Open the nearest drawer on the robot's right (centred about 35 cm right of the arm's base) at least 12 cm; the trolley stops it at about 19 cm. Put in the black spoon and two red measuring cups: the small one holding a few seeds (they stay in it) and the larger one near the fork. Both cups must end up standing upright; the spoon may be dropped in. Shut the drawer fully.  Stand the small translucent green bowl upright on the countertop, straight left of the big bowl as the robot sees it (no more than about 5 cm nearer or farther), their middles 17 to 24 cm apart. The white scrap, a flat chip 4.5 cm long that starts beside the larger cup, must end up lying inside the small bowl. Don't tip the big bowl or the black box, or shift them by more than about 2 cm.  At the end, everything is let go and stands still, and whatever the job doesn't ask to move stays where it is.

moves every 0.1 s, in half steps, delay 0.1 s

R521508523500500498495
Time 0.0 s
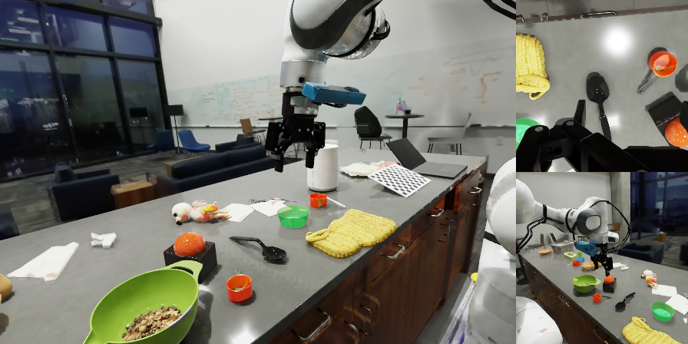C514 R518539386488599502419491443088e615464304

R540516546500498498495
R574528585500496496486
R600536615500496496490
R617544637500494494482
R621548642502494494491
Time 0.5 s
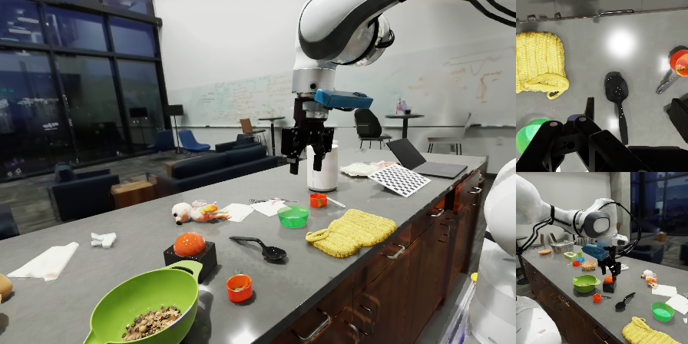C514 R528543397489599501419492443072e614463306

R621548642502492492483
R619548642502492492491
R617544643500492492482
R617540647500492492490
R621540648500492492482
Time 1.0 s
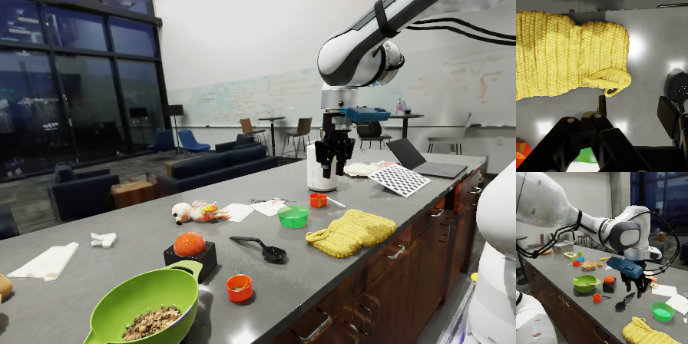C514 R551552421492600501420494441048e608460316

R625542648500492492491
R633546640500492492482
R639548634500492492491
R648550619500492494483
R655552607500492498491
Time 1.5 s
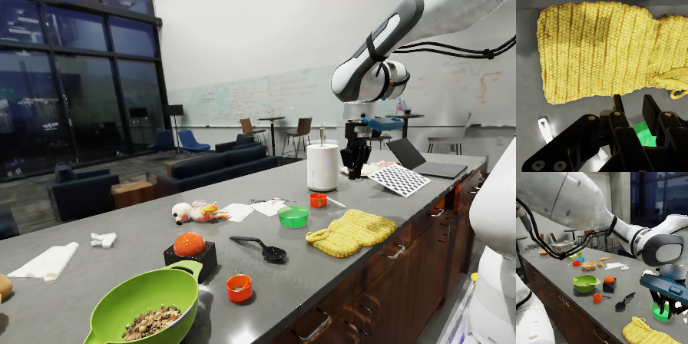C514 R575561444495600500421496439024e601458332

R660554578500492504486
R667556554502494508494
R667554516503494512491
R666552486503496516500
R657560467509496524493
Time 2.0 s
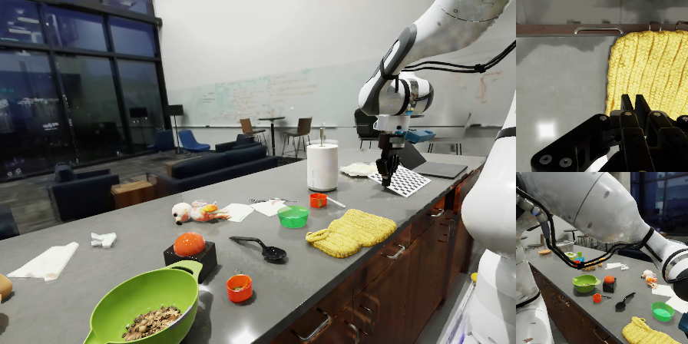C514 R603572454493600499423494437009e598459344

R646570453515496529500
R604596455528494539495
R563584469527494531500
R533594476532494535500
R518578489529494527500
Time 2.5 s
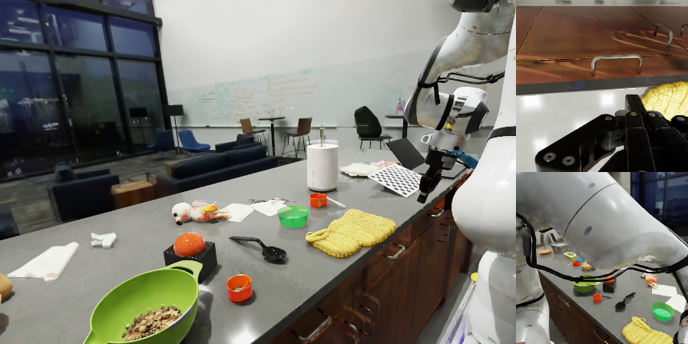C514 R629587445470595510426483435001e601460351

R506594494538494532500
R502610492544494538500
R496600492540494536500
R500586494533494528500
R502550504523494517500
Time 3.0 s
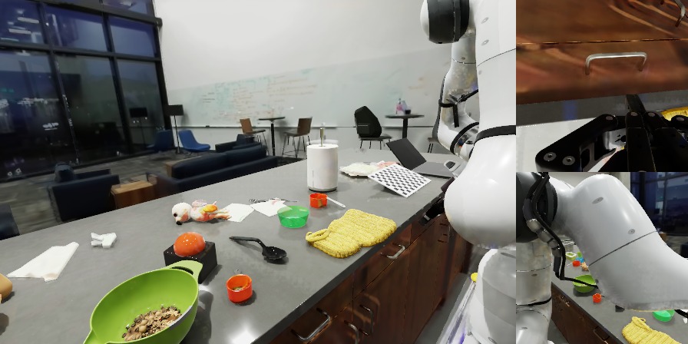C514 R628605441449581529431482430000e601465364

R499520516514496509500
R499498524510496504500
R499488524508496504500
R499486520508498504500
R501488514508498504500
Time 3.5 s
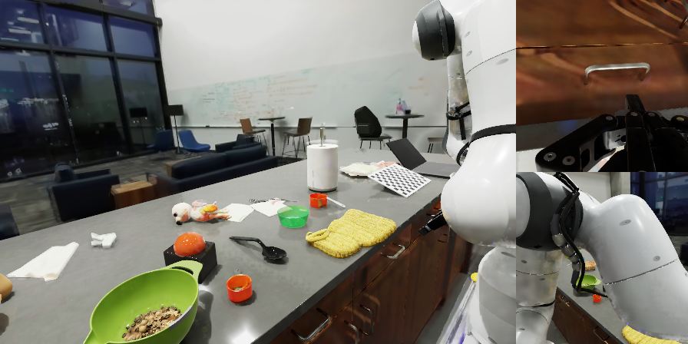C514 R628611441445577533433483428000e602469372

R502492510506500502500
R502496506
hold
hold
hold
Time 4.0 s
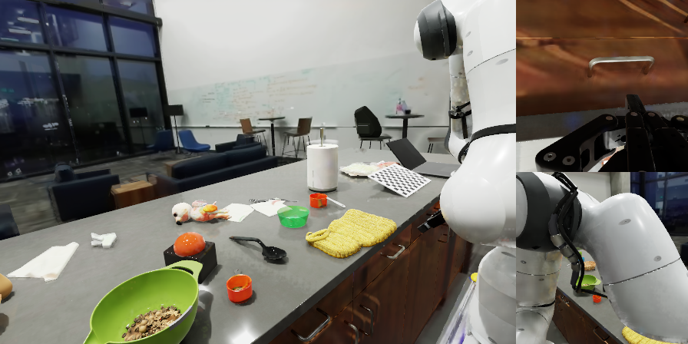C514 R628609443444575535434484427000e603470372

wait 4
R488520509
R477542519
R461570530
R456592534
R460600536496498496500
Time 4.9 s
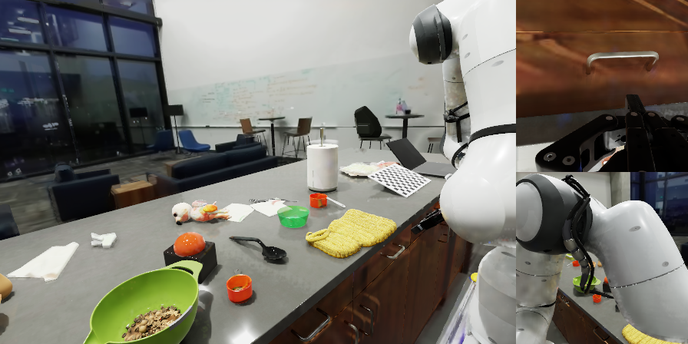C514 R623613446443573537433484427000e602472375

R466600536496498494500
R473588531496498494500
R477574527496498494500
R485560523498500492500
R489550519498500492500
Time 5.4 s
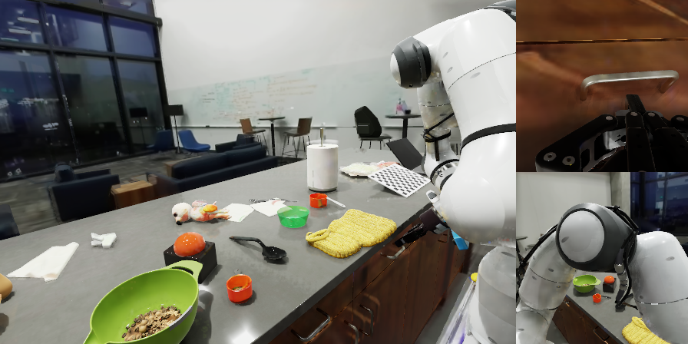C514 R614627451441573535434482427000e599481386

R497534512498500492500
R502522506498500494500
R508514502498500494500
R510510500500500494500
R510508500500500494500
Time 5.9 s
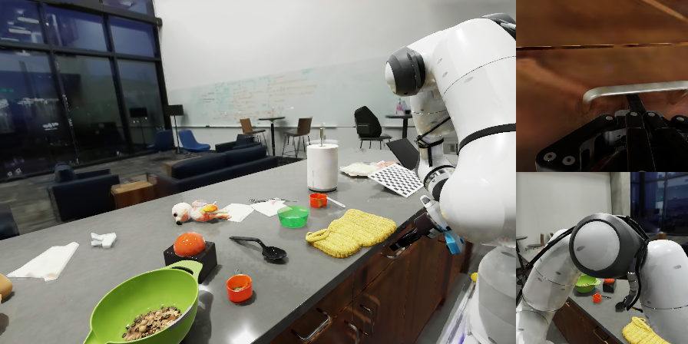C514 R612632454441573535435483426000e598484390

R510508498498500494500
R508508498
R504506498
R500504498
hold
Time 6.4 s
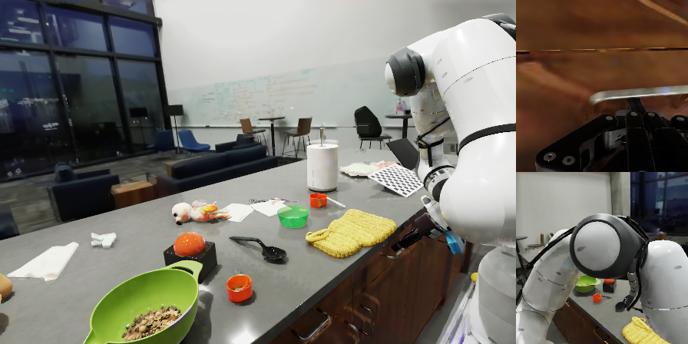C514 R613633454443575535434484427000e598484390

hold
hold
R511506485
R525510471498500498500
R547510444492500494500
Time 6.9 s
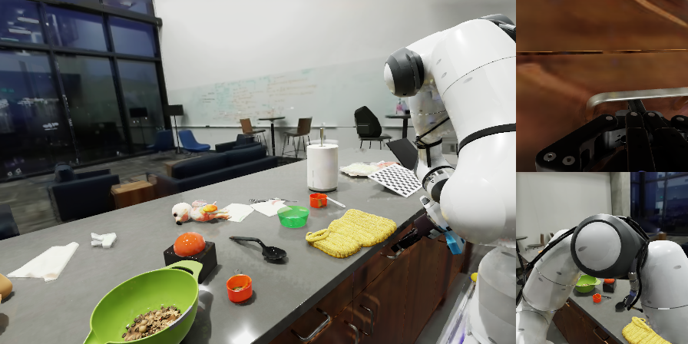C514 R613633454444575534434484427000e598485390

R566508419485500489500
R587510394481500483500
R598510375475502481500
R602510367473504479500
R598508367471504479500
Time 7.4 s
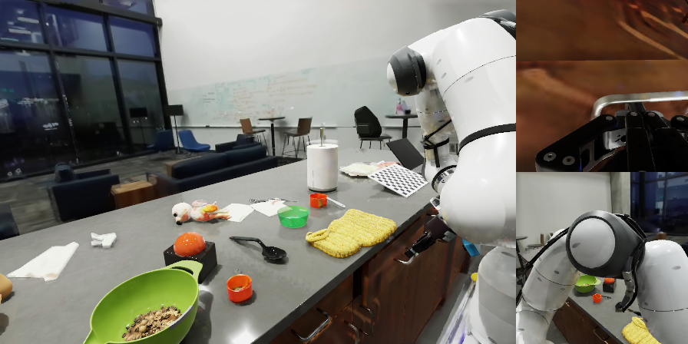C514 R623635444448581528434484426001e599484389

R590506372473504479500
R582502378473504481500
R569500393477504485500
R556496405481506489500
R542494420486506493500
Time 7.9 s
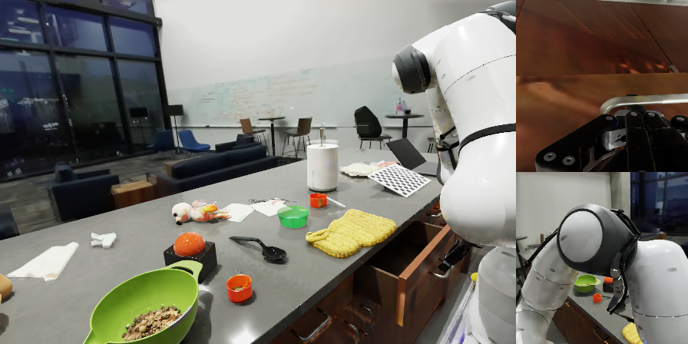C514 R639637426459590517432482429001e601482388

R535494428488504495500
R521492445490504496500
R510492457492504498500
R502492468494504500500
R501490472494504502500
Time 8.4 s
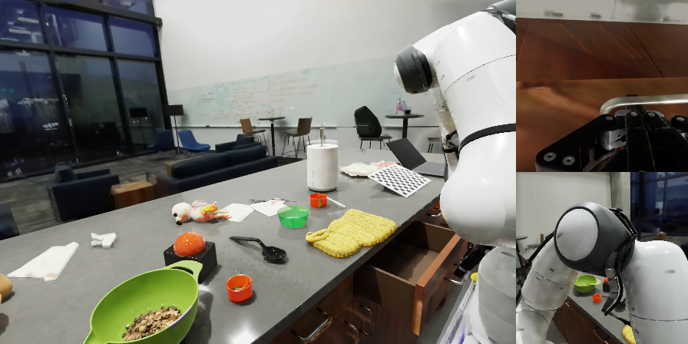C514 R644637420463592513431482430001e602482387

R499490472496504502500
R499490472496504502500
R499490476
R499490482
R499492486
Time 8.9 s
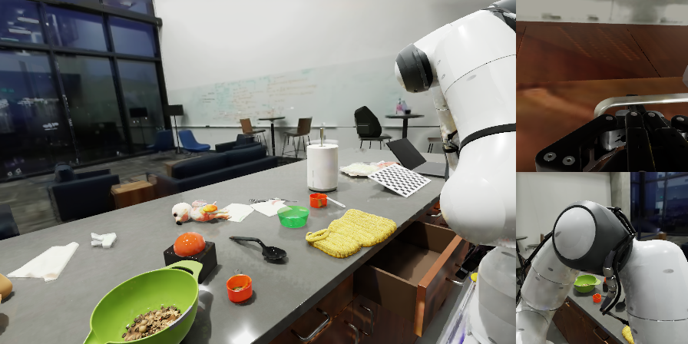C514 R644637418463592512431481431000e602481387

R501494488
R504496490
R504498492
R504500492
R504500494
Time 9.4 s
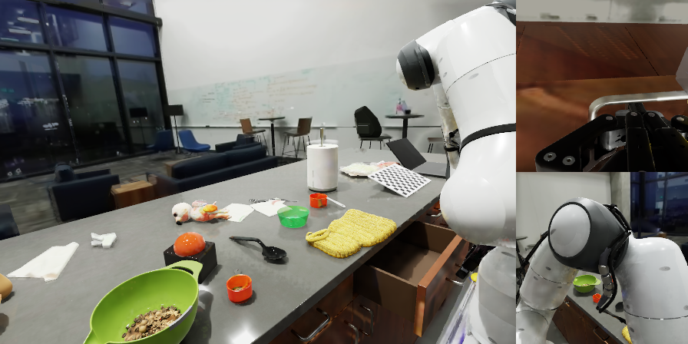C514 R644636417462592512430481431000e602480386

R504502494
R506502494
R502496500
R500490504
R502478506
R506466508
R514446505500502498500
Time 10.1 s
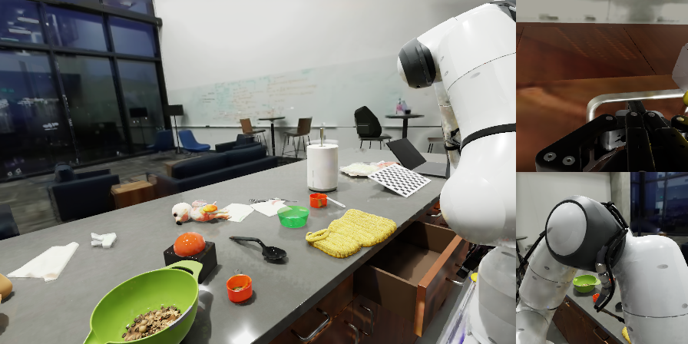C514 R644635417462592512430480431000e602479385

R520430503
R520400505498502492500
R513374513497504486500
R474362535499504480500
R437362555503504478500
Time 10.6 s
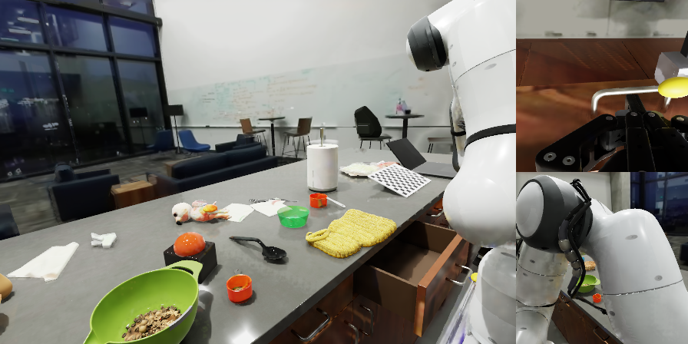C514 R652621412469595505429480433000e602471373

R397378559507504480500
R375394556509504486500
R344408547512504491500
R328414540514504497500
R315420535514504499500
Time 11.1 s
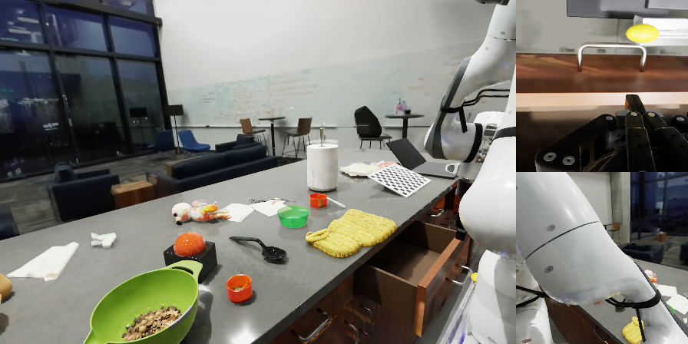C514 R637603418485599500426489433000e605459342

R313424529512502499500
R317432521508502498500
R320438515504500496500
R322444510
R322446508498500494500
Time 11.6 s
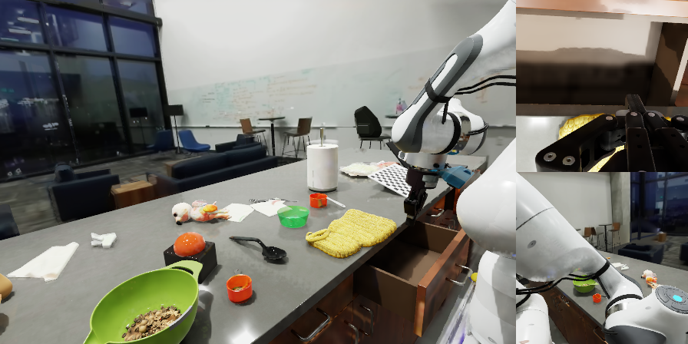C514 R603592422487599506427495432000e609459322

R320450507496500494514
R316452505494500494505
R314454507492500494508
R310454509492500496500
R308458513490500496510
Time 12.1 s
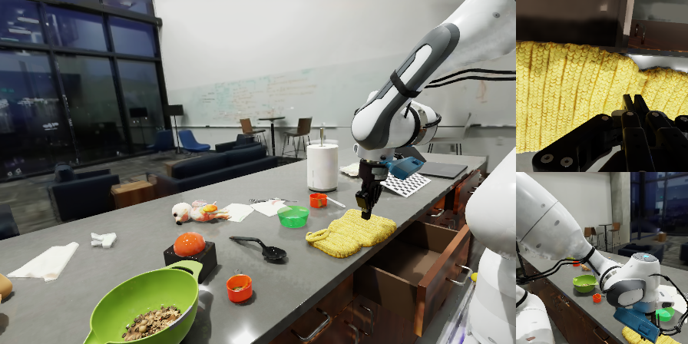C514 R570584422491599507428499431008e606459321

R304466513490500494506
R302474513488498493512
R298480514488498493508
R292486512486498493515
R290488512486500493508
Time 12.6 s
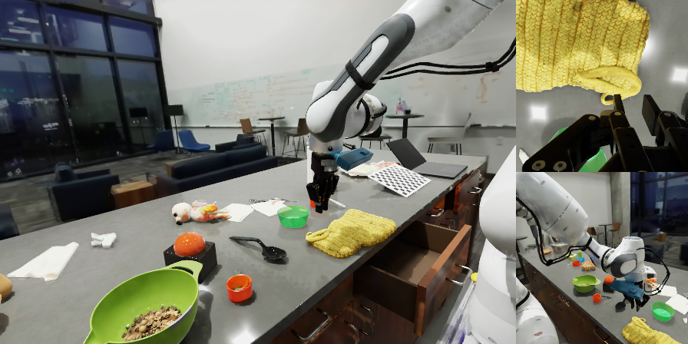C514 R538577423494600507429501430025e597457329

R288492510486500493515
R286494508486498493508
R294502504486498493514
R304510501486498493506
R350530499486500495506
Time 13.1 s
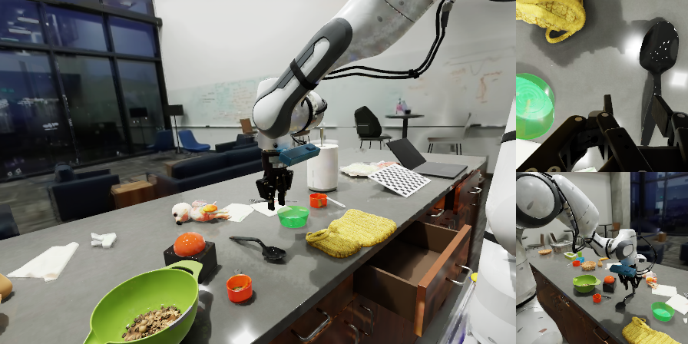C514 R506574426498600506430503428045e582459341

R392544497486500495500
R432540493488500497500
R453528488488500497500
R459512484490500498500
R461504482492500500500
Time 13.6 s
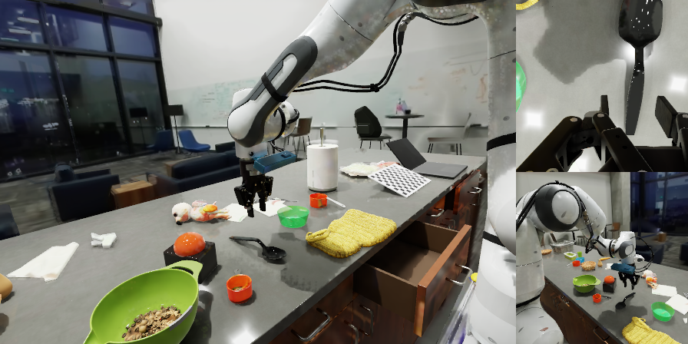C514 R494579428500600504431503428048e571463349

R463502480492500500500
R465504478490500500500
R469504479490500500500
R475506485494500500500
R486506493
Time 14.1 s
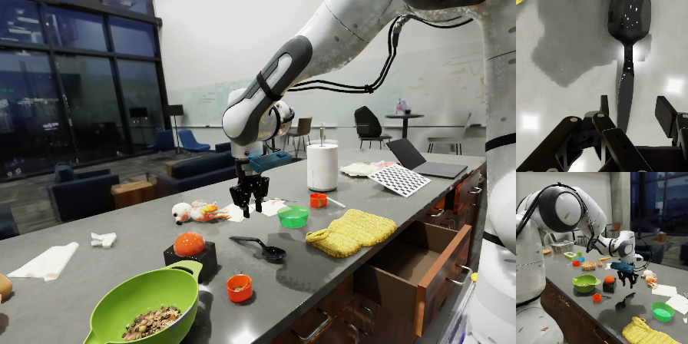C514 R491579426500600501431501428048e570463350

R496504498
hold
R504498500
R504496500
R506496500
R506496500
R506496500
R506496500
R506496500
R504496500
R504498500
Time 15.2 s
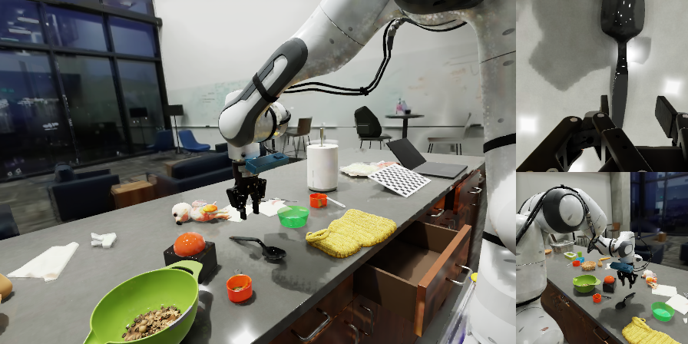C514 R489580426500600500431500428048e569464351

R504498498
R504500498
R504502498
R504502498
R504502498
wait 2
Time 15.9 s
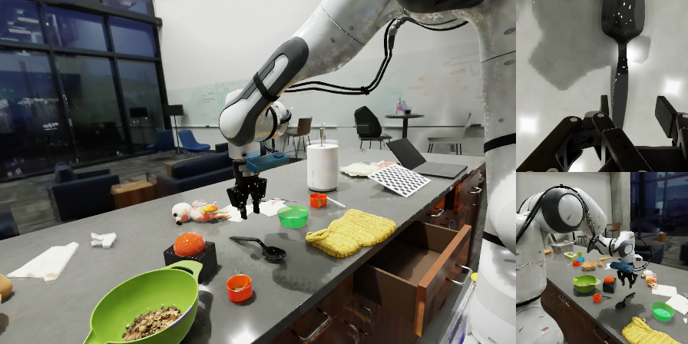C514 R489579425500600500430500428048e569464351

R500528500
R498556502
R494586504500496500500
R488610511
R485614513
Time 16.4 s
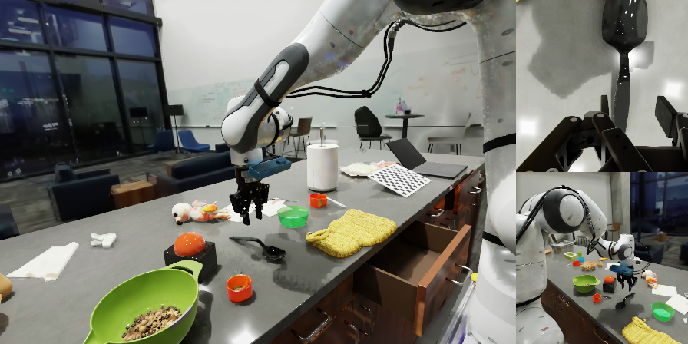C514 R491585424501600499430500428048e568465352

R483608513
R483588513
R482572511502496504500
R482546511502494504500
R484528509502494504500
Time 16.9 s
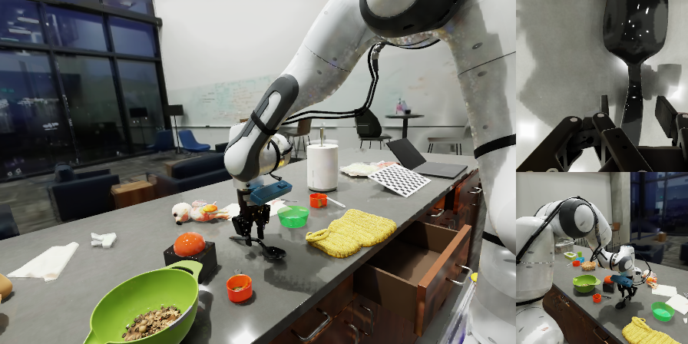C514 R491600424502600499430500428048e562469358

R484514509502494504500
R484510509502496504500
R484510509502496504500
R484510509
R486510507
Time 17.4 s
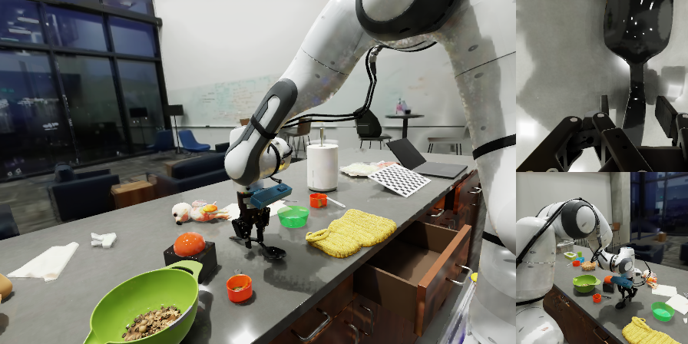C514 R490603425501600499431500428048e561470359

R490510504
R492506502
R492502500
R494500502
R494498502
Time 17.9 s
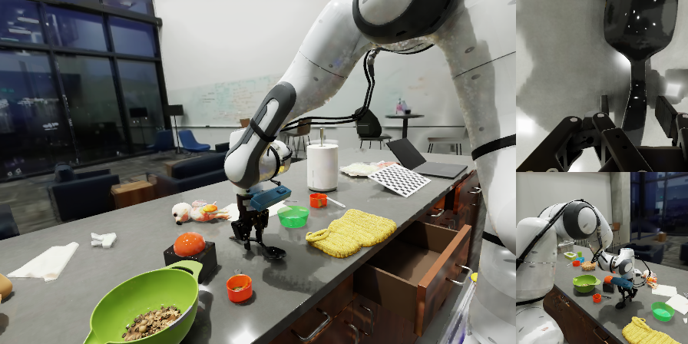C514 R489604425500600500432500427048e560470359

hold
hold
hold
hold
R504500498500500498460
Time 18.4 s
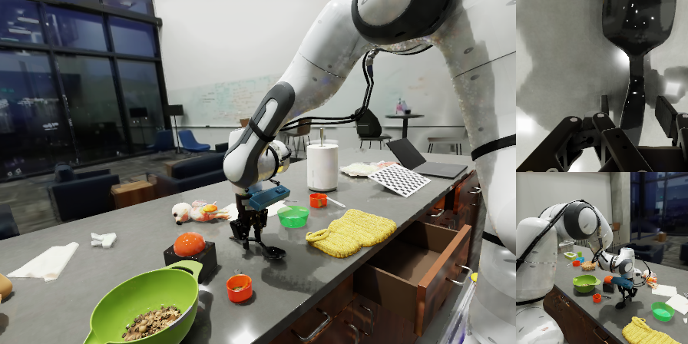C514 R489604426499600500432500427048e560471359

R502500498500500498460
R502498498500500498460
R502498500500500498465
R504498500500500498474
R504498500500500498481
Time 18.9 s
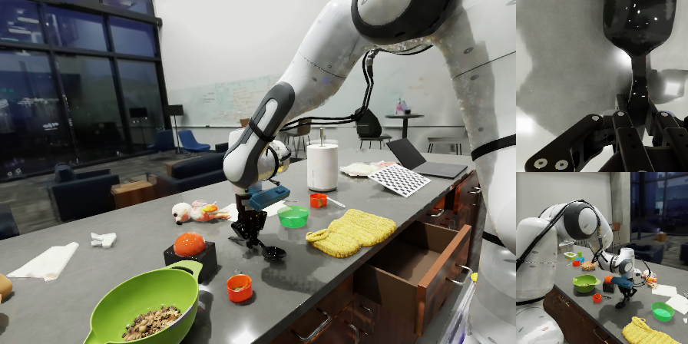C514 R489604426499600500432500427019e560471359

R504500500500500498481
R504498500500500498481
hold
hold
hold
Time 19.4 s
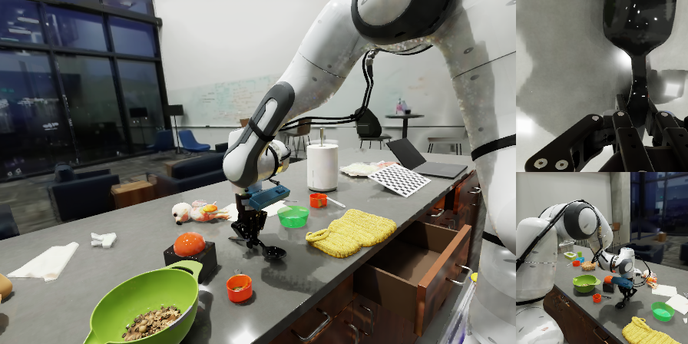C514 R489604426500600500432500427019e560471359

hold
R502474500
R502450500
R500418500
R502396500
R504402498
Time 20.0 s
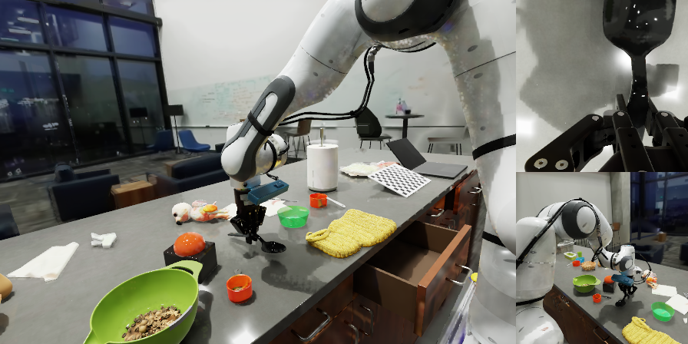C514 R488600426501600499432500427019e561470359

R506418496
R508450496
R508476496
R506492498
R506498498
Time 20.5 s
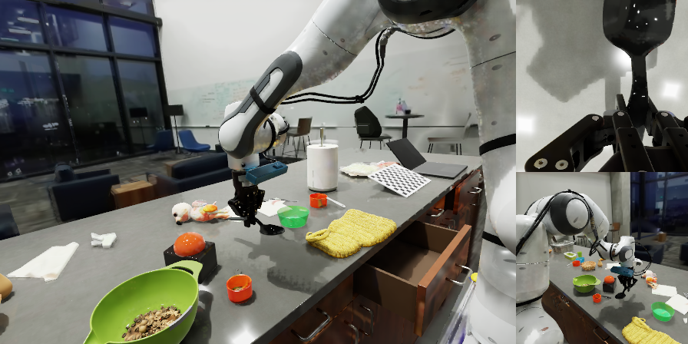C514 R488587426500600500432500426019e566466354

R506500498
R506500498
R506500498
R504500498
R504498498
R502498498
R502498498
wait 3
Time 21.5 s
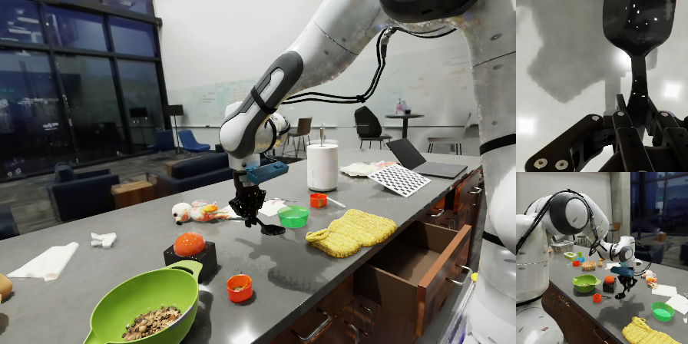C514 R489587426501600499432500427019e566466354

hold
hold
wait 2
R530500501500514504490
R562500499500528504490
R614496497498548506490
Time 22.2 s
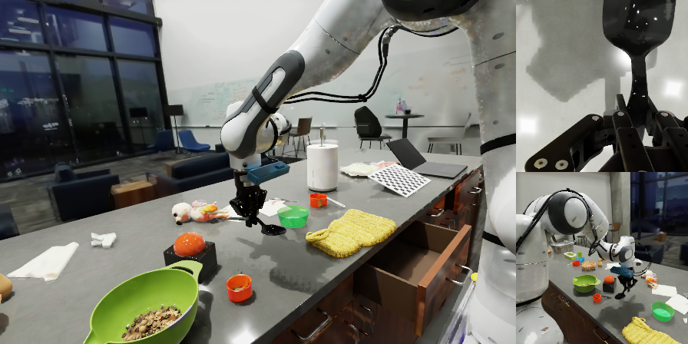C514 R491587426500600500429500429019e568465353

R650492493498564510490
R674488486497574512490
R683486479497580514490
R685484473495582516490
R683484471495584516490
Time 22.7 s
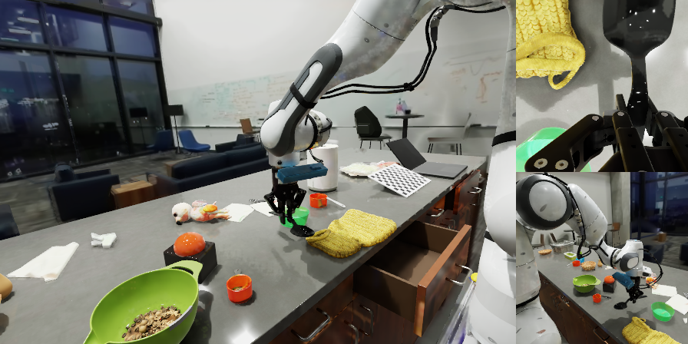C514 R520587428497600500407497464019e581460345

R679484473495584516490
R677484476495584516490
R673484478493582516490
R671484480493582516490
R669484484491582516490
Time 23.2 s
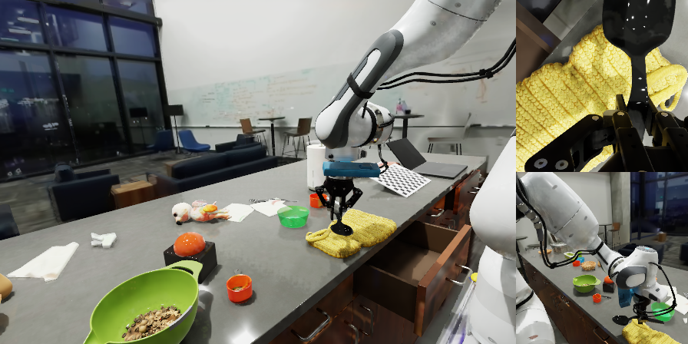C514 R556586425491600500402491517019e596457331

R669484484489582517490
R670484486487582515490
R672484486485582515490
R672484488483582515490
R674486490483580513490
